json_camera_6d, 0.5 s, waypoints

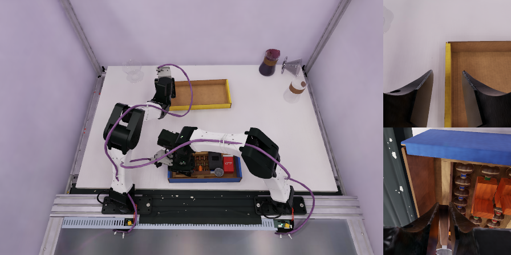R -18 190 947, -18 66 73, -3 -74 67, 13. L -125 -198 1135, -4 -66 75, 100 -5 2, 40. Camera 966, -2 -49 -87
{"right": {"position": [-0.018, 0.190, 0.947], "rotation": [-0.983, -0.104, -0.154, -0.026, -0.745, 0.667], "gripper": 0.013}, "left": {"position": [-0.125, -0.198, 1.135], "rotation": [-0.025, -0.754, -0.657, 0.999, -0.047, 0.017], "gripper": 0.040}}

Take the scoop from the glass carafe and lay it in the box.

{"right": {"position": [-0.016, 0.199, 0.956], "rotation": [-0.984, -0.104, -0.143, -0.020, -0.738, 0.675], "gripper": 0.000}, "left": {"position": [-0.125, -0.198, 1.135], "rotation": [-0.024, -0.754, -0.656, 0.999, -0.046, 0.017], "gripper": 0.039}}
